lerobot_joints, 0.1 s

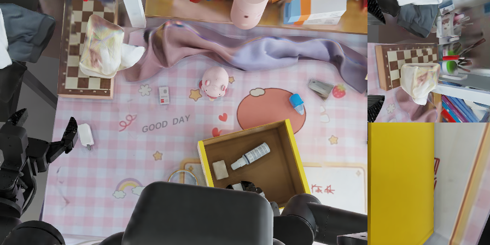R joints -10 -52 80 -120 105 -19 60, 144 -125 34, 30 9 -95, -30 95 -1, 24. L joints 53 24 20 -133 27 23 -6, 301 338 201, 81 -12 -58, -14 -99 1, 105. Camera 118 18 1263, 16 1 -99, 4 -100 0
{"right_j1.pos": -10.4, "right_j2.pos": -51.5, "right_j3.pos": 79.8, "right_j4.pos": -119.6, "right_j5.pos": 104.6, "right_j6.pos": -19.2, "right_j7.pos": 59.9, "right_grip.pos": 23, "left_j1.pos": 53.3, "left_j2.pos": 23.5, "left_j3.pos": 20.1, "left_j4.pos": -133.0, "left_j5.pos": 26.8, "left_j6.pos": 23.2, "left_j7.pos": -6.3, "left_grip.pos": 100}

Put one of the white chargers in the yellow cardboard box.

{"right_j1.pos": -10.3, "right_j2.pos": -51.3, "right_j3.pos": 79.9, "right_j4.pos": -119.4, "right_j5.pos": 104.6, "right_j6.pos": -19.1, "right_j7.pos": 59.8, "right_grip.pos": 12, "left_j1.pos": 53.3, "left_j2.pos": 23.5, "left_j3.pos": 20.1, "left_j4.pos": -133.0, "left_j5.pos": 26.8, "left_j6.pos": 23.2, "left_j7.pos": -6.3, "left_grip.pos": 100}
